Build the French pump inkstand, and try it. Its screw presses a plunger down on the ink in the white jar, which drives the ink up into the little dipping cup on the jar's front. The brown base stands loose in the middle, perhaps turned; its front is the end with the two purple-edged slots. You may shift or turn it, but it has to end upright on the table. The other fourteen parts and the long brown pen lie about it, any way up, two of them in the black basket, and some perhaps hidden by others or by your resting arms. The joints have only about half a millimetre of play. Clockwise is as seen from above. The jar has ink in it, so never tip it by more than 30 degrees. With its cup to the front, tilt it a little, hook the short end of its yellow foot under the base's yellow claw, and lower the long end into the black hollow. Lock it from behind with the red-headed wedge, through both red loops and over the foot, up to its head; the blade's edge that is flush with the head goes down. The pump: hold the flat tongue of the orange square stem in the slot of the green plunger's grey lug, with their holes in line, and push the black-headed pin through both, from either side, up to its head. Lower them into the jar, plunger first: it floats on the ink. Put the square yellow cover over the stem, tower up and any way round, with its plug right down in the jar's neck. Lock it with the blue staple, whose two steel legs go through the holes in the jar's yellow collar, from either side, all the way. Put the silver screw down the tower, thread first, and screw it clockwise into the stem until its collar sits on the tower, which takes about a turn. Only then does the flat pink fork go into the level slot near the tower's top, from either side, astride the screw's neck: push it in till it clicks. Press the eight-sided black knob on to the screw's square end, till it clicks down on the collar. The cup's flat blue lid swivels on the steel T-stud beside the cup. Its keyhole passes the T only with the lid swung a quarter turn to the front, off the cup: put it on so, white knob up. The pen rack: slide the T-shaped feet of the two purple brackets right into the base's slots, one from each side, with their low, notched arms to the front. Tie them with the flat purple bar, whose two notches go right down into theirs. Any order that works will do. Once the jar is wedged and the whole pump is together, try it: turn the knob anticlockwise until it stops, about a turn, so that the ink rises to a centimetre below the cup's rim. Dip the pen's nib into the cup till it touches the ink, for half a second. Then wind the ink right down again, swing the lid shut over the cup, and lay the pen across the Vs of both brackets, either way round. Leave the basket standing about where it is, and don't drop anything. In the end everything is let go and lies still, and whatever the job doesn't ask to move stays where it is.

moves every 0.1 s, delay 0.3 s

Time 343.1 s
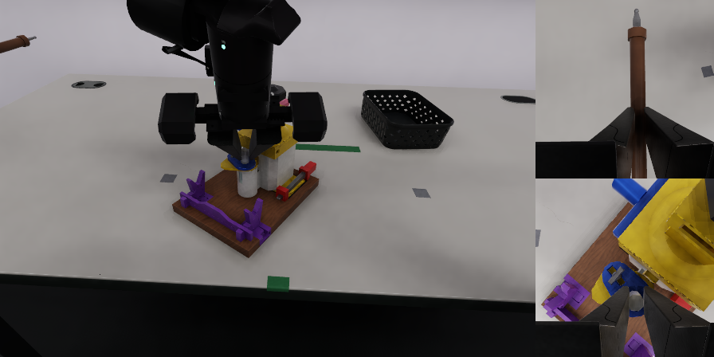C536 R493555336496592540599500510015 L412524342515590540596498471011

hold
hold
hold
hold
hold
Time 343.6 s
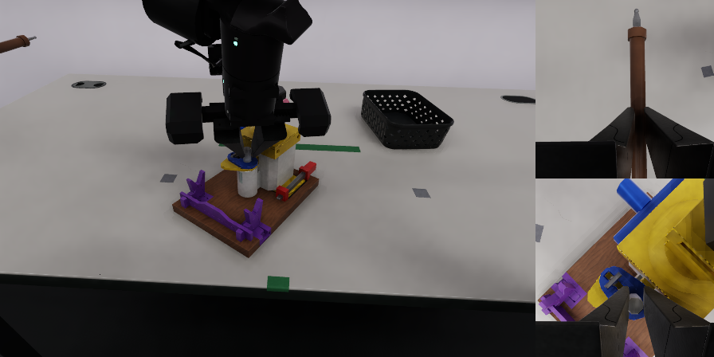C536 R494555338493592539599500517015 L412524342515590540596498471011

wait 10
R502487495 L512504498500495498491
R503474489 L525509495500489497491
R506465492 L529512494500487496491
R509463498 L524510494500487496491
R509466501 L522509495500490496491
R511467501 L521508496500490497491
R513466502501498500500 L521509495500490497491
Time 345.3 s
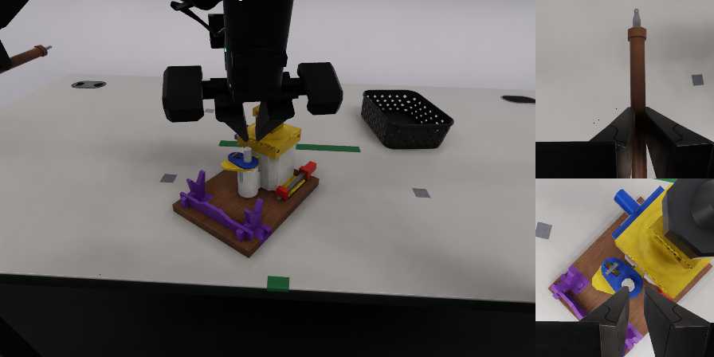C536 R496545335494592539599500517015 L421527340512590542599495484011

R514465503 L521509495500490497491
R509477501 L514505497500493498491
R510479502 L514505497500493498491
R515475503 L518507496500492498491
R519468504500498501500 L522510495500490497491
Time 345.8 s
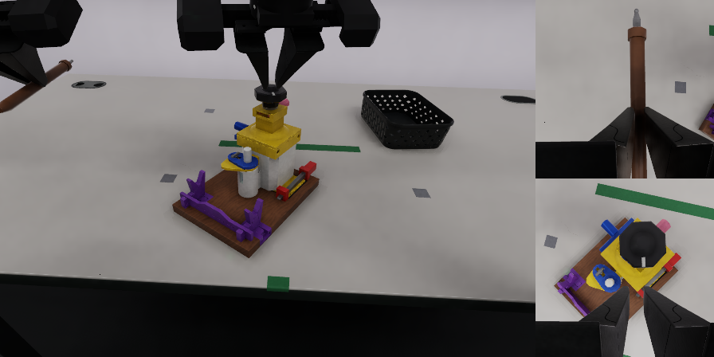C536 R502528337493591540598500518015 L431531338508590544600491501011

R521470505 L526512494500487496491
R524473505501498500500 L531513493499485495491
R527479506 L534514492499484495491
R529483506501498500500 L533513492499484496491
R531489507501497500500 L533513493500484496491
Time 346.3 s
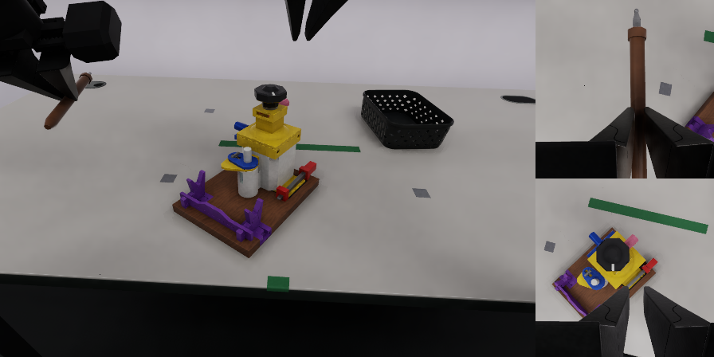C536 R511515339492591540598500519015 L442535336504589545598487517010

R533493507501497500500 L533513493500484496491
R533497508 L533513492500484496491
R533498508501498500500 L533513492500484496491
R533500508501497500500 L533513492499485496491
R533501508501497500500 L532513492499485496491
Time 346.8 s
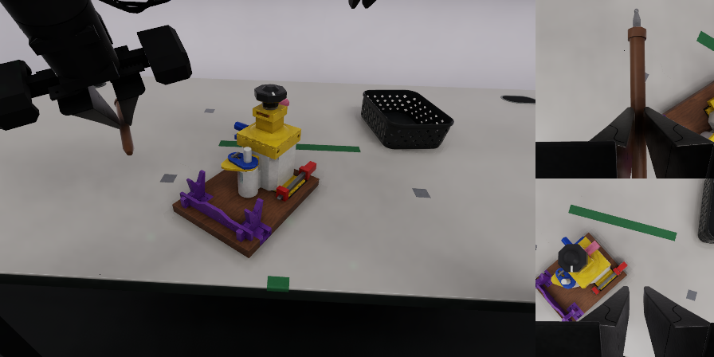C536 R527508342491591541598500522014 L459541333496589546588482543011

R532505508 L533513492499485496491
R533508508501498500500 L533513492500484496491
R531513508501497500500 L533513493500484496491
R529516508501497500500 L532513493500484496491
R527520508 L525519494499488497491
